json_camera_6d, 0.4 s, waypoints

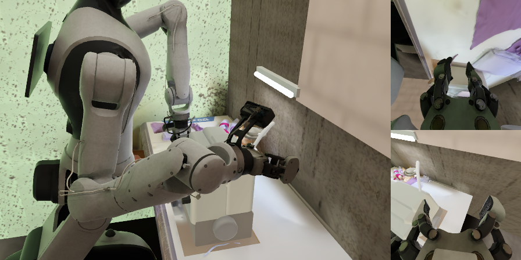R 187 65 735, 77 -1 64, 61 31 -73, 121. L -49 94 1345, 7 95 29, 90 -18 38, 31. Camera 713, 0 -91 -41
{"right": {"position": [0.187, 0.065, 0.735], "rotation": [0.196, -0.950, -0.242, 0.611, 0.312, -0.727], "gripper": 0.121}, "left": {"position": [-0.049, 0.094, 1.345], "rotation": [-0.420, -0.235, 0.876, 0.905, -0.182, 0.385], "gripper": 0.031}}

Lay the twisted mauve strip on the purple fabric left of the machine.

{"right": {"position": [0.187, 0.065, 0.735], "rotation": [0.196, -0.950, -0.242, 0.611, 0.312, -0.727], "gripper": 0.121}, "left": {"position": [-0.046, 0.121, 1.326], "rotation": [-0.003, -0.379, 0.925, 1.000, -0.006, 0.001], "gripper": 0.030}}
